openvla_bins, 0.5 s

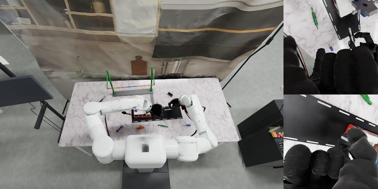R 258 129 1373, -54 80 28, 3 35 -93, 16, tips 6 -149 194, -5 -160 184, -12 -132 120, 20 -127 119, 24 -145 107. L 122 177 1244, 0 75 67, 93 -24 26, 48, tips -26 128 213, -16 181 199, -15 134 118, 3 130 110, 11 131 104. Camera 1382, -2 -52 -85

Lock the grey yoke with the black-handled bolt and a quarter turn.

114 105 126 106 134 134 0 128 128 128 128 128 128 128 128 128 128 128 128 128 128 128 129 127 125 125 123 127 133 128 128 128 128 128 128 128 128 128 128 128 128 128 128 128
